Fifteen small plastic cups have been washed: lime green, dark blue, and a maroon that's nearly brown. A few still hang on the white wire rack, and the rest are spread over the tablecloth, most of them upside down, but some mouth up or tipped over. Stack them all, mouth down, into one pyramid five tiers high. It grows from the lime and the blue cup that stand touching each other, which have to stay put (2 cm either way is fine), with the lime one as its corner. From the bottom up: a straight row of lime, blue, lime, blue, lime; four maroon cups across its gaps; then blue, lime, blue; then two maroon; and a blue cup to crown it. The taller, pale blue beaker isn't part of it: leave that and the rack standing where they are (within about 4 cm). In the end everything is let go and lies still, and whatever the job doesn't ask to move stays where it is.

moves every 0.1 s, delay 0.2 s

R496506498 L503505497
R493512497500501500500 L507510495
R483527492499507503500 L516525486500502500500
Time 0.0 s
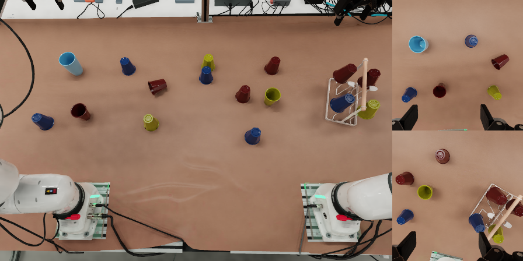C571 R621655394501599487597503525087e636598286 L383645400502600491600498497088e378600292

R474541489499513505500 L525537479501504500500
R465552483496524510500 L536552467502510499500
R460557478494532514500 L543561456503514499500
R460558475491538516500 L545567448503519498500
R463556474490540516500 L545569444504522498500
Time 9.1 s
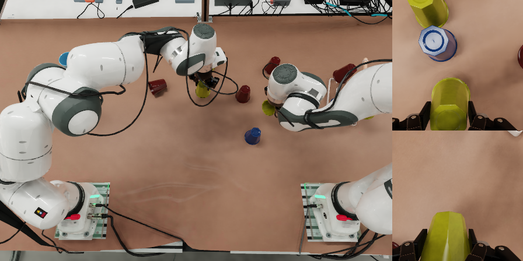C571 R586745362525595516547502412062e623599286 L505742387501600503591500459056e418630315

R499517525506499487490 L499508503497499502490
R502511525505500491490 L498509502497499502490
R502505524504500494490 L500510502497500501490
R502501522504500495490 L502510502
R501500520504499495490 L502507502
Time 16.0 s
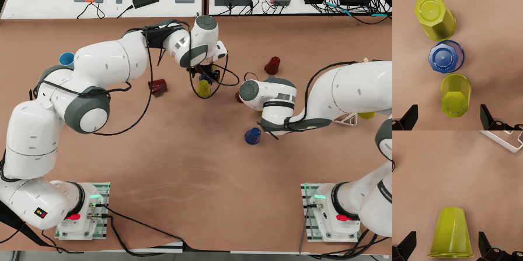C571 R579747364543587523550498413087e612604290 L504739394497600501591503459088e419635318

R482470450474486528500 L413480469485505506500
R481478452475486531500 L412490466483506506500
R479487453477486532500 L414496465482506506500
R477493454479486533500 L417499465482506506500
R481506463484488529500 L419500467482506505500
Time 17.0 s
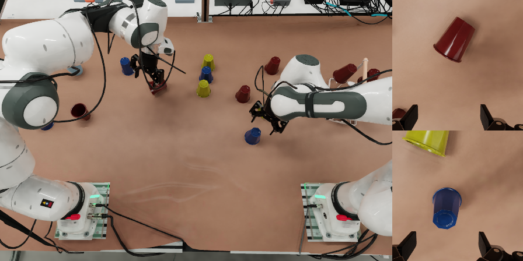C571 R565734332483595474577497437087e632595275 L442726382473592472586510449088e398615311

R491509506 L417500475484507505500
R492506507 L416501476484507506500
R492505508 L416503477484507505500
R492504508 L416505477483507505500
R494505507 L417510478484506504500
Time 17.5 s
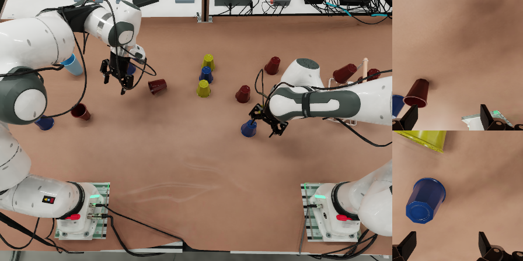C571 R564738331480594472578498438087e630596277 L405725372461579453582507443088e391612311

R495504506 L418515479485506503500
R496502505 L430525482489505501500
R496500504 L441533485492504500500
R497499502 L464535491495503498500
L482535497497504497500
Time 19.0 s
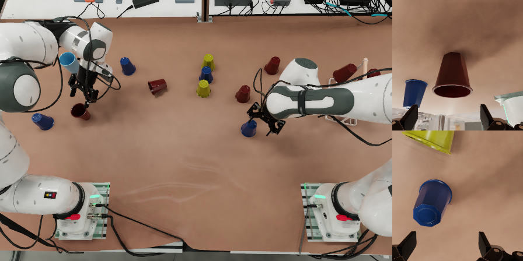C571 R562739333478594473577500437087e628596279 L366737363452564441578500437088e383615316

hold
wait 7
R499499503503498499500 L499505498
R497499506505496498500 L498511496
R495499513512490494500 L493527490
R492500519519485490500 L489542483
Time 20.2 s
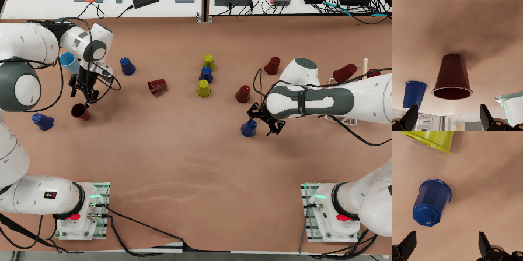C571 R562739333478594473578500437087e627596279 L366738363452564441578500437088e383616316

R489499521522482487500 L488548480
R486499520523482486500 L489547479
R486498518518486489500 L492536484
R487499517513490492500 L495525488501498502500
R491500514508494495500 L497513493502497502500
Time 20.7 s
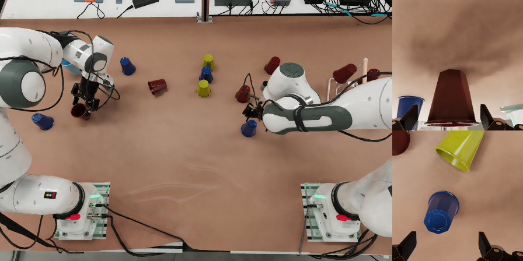C571 R561739338494599490588501453087e626596278 L362752358451564441576498435088e382619320

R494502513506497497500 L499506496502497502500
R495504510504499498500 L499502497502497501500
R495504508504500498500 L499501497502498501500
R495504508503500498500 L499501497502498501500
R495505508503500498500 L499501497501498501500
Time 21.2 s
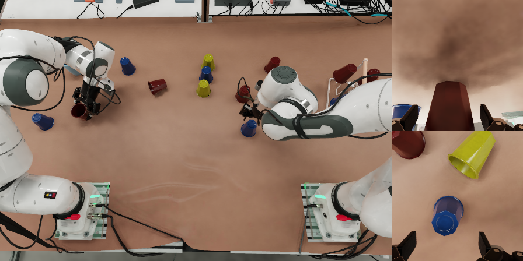C571 R559738339498600497591501459087e626596277 L361756357451564441576499436088e382621322

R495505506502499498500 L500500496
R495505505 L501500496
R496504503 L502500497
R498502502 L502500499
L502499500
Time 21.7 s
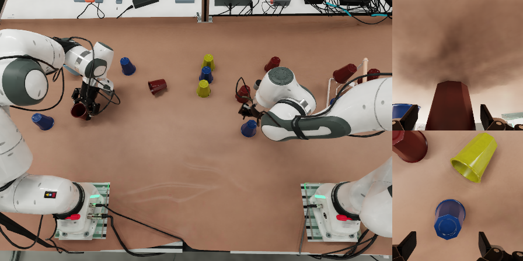C571 R559739341500600499591500459087e625597278 L360757356452564440578500437088e382621322

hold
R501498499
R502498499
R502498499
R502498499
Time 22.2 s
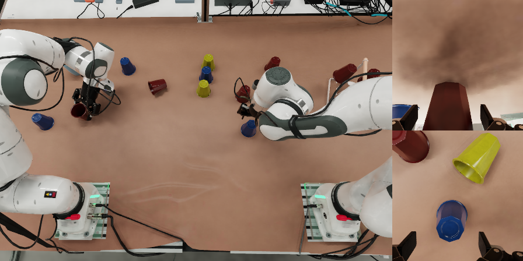C571 R558740342500600499591500460087e623597279 L361757356452564440578500437088e382621322

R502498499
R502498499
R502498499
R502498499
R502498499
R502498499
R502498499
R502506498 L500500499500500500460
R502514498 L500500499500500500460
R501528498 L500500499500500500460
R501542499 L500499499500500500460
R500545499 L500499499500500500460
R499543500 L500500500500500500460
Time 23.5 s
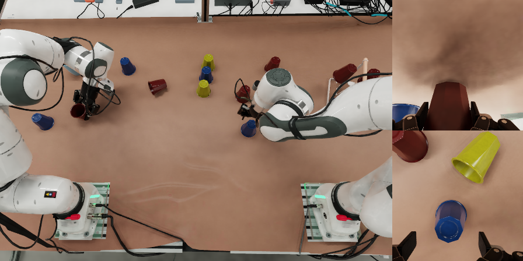C571 R558742341500600500591500460087e622598280 L361756356452564441578500437063e382621322

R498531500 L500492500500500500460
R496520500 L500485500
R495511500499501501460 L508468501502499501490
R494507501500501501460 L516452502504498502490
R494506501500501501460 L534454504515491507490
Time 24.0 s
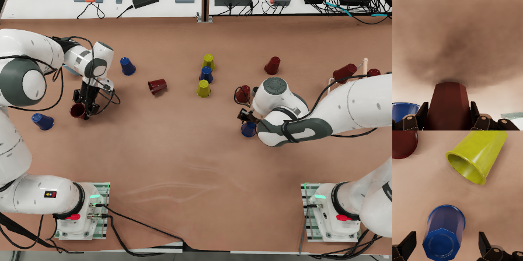C571 R560751341501600500592499460086e617600284 L361755357452565441578501437063e382619320

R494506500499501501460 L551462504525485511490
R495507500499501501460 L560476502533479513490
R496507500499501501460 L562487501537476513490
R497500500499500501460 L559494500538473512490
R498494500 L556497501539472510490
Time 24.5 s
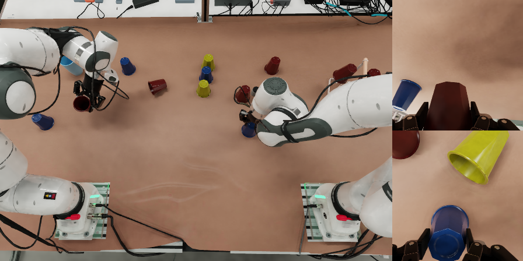C571 R559751341500600501591500459054e616600284 L373742361449572453583526451063e385610309

R495477502 L555498502539470507490
R493460504 L555497504539470505490
R472453515499496500490 L554497504539470503490
R454449524500494500490 L553496505539470502490
R437456532500491500490 L551497506538471501490
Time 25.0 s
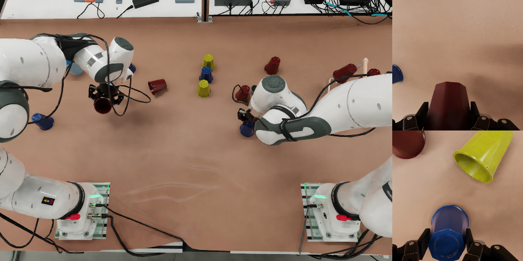C571 R556748342500600500591500459054e616600284 L393741363450584477586552502063e389604298

R429466537500489499490 L548498508538471500490
R424481541499487498490 L546500509536472498490
R421492544499487497490 L544502509535473497490
R420503546499487497490 L543505509533474495490
R419508547499487497490 L542507510532475494490
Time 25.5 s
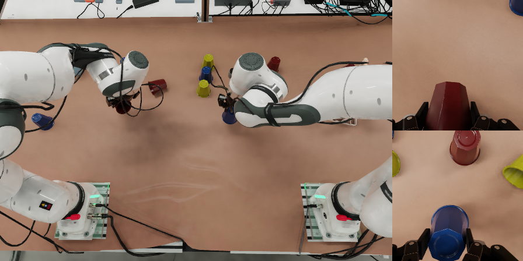C571 R533733353497600501595503469054e611604287 L412741365453588502574538556063e392601291

R431518543500489497490 L541514509528478493490
R442526538500491497490 L540522509524481494490
R463526528500494498490 L530528508515487495490
R480522520501496498490 L522532508508491497490
R493509513501497498490 L513526510504495498490
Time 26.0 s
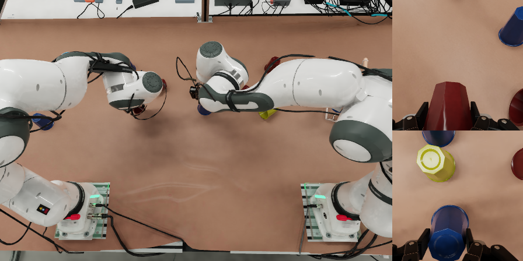C571 R506740365498600499598502481054e593619299 L426743366456586524556506583063e396602290

R499496509 L509517513502497499490
R501488508 L507510514
R502485507 L506505514
R503487506 L506504514
R504488505 L506504513
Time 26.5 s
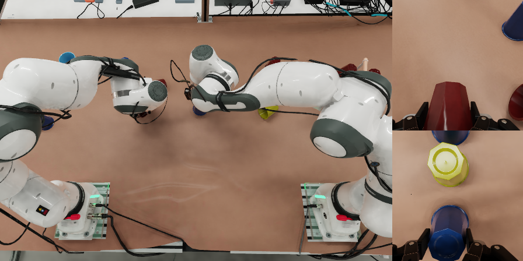C571 R502747368498600499599501483054e588626303 L429750365456586525552501585063e399604294

R505489504 L506505511
R506491504 L505505507
R506494503 L503505503
R506496502 L501503500
R504498500 L500500499
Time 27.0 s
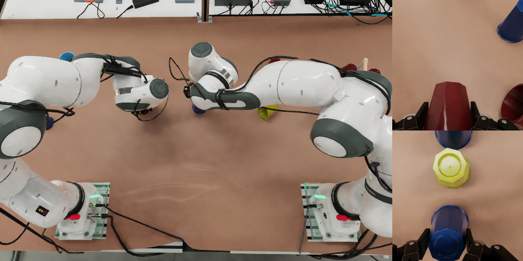C571 R502745369499600499599501484054e588626303 L430750369457586526551500586063e400605295

R503500499 L499497499
R502501498 L499496500
R502501498 L498496499
R502501498 L498497499
R502501498 L498497499
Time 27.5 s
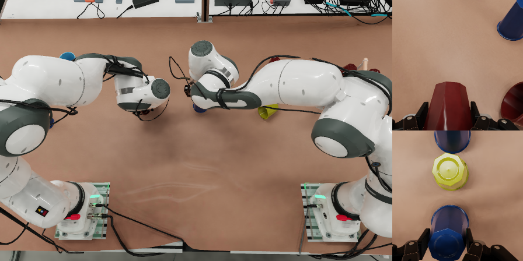C571 R502744370500600500599500485054e588626303 L431752369456586526551500586063e401606297

R502501498 L498497499
L498497499
L498497499
L498497499
L498498498
L498499498
L497500497
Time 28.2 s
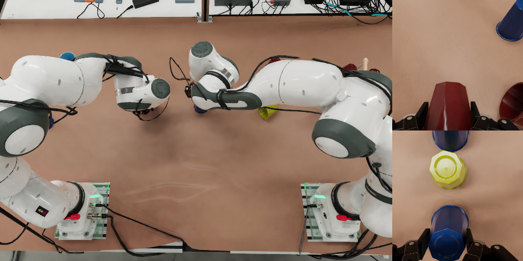C571 R503744369500600499599500485054e589625302 L431751369457586526551500586063e401606296

R499501501 L497500497
L498500498
hold
hold
hold
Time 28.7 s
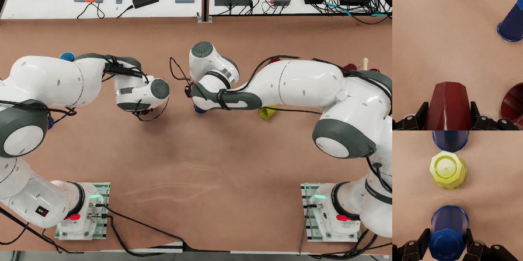C571 R503744369500600500599500485054e589625302 L431751369456586526551500586063e401606296

R499504505 L499504500
R500507509 L499509500
R500514513 L499517500
R499522517500500499490 L500524501
R497525516 L502527502
R495525514 L504528502
R492519512 L506523503
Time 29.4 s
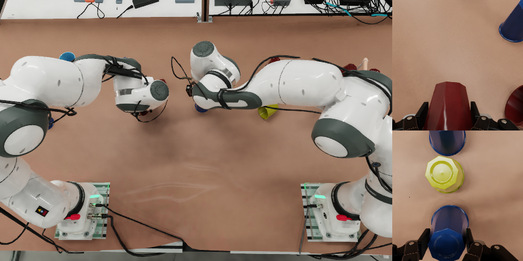C571 R505745371501600500599499484054e588626303 L429752368455585526552501586063e401606296

R491512511 L507518504
R491508510 L508513505
R491505510 L509511506
R492504509 L509510506
R493503507 L509510506
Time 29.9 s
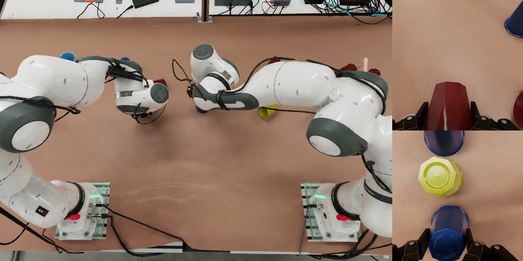C571 R505750372501600501599499483054e587629304 L428756367455586526551501586063e402608299

R494500503 L508510505
R496499500 L506508504
R498499498 L504506503
R500499498 L502502502
R501499498
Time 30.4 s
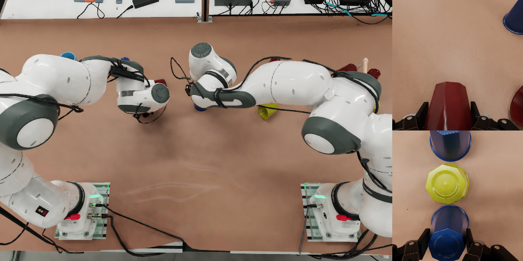C571 R503751375501600500599499484054e586631306 L430759368456586526551500586063e403609300

R502499498 L500498499
R502499498 L499498498
R502499498 L499498498
R502499498 L498498499
R502499498 L498498499
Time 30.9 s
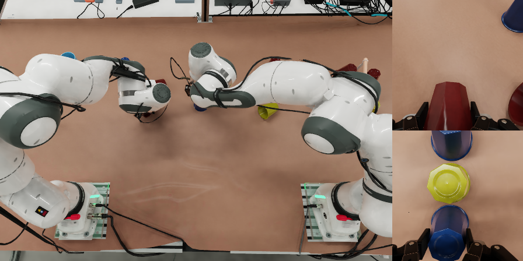C571 R503751375501600500599499485054e586632306 L431759369456586526551500586063e404610301

R502499498 L498498499
R502499498 L499498498
R502499498 L499498498
R502499498500500500533 L499498498
R502499498500500500533 L499498498
R502499498500500500533 L499498498
R501499499500500500524 L499498498
R501492499500501500512 L499498498500500500525
R501484500 L499498498500500500525
